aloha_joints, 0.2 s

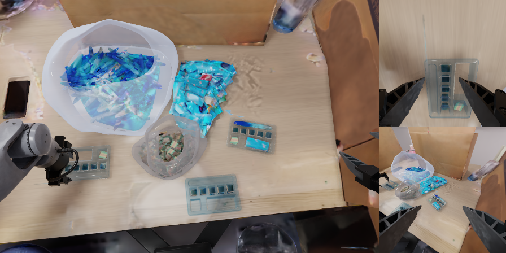R joints 13 57 -8 -129 53 31 50, 251 -394 330, 74 31 -59, 40 -92 2, 82. L joints 57 -28 -33 -94 -165 -24 70, 358 305 30, 0 -3 -100, 100 -3 0, 70. Camera 94 -31 848, 41 -4 -91, -10 -99 0
[0.994, -0.492, -0.580, -1.633, -2.874, -0.412, 1.220, 0.84, 0.232, 0.989, -0.144, -2.251, 0.925, 0.548, 0.879, 0.99]

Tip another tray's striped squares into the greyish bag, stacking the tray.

[1.005, -0.501, -0.587, -1.623, -2.869, -0.409, 1.220, 0.84, 0.232, 0.989, -0.144, -2.251, 0.925, 0.548, 0.879, 0.99]
